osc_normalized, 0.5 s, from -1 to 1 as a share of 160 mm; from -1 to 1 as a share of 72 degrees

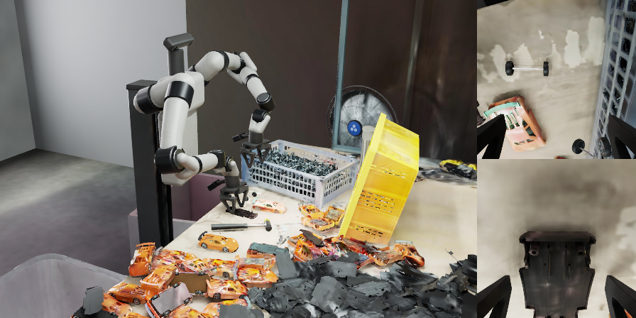R 217 1 18, 17 -4 -98, 18 98 0, 69. L 238 175 146, -1 0 -100, 36 93 0, 77. Camera 806 -1664 864, -31 89 -34, 94 33 0

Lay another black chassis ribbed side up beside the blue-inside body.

[0.010, -0.022, 0.368, 0.000, -0.002, 0.000, -0.55, 0.000, 0.000, 0.000, 0.000, 0.000, 0.000, -0.72]
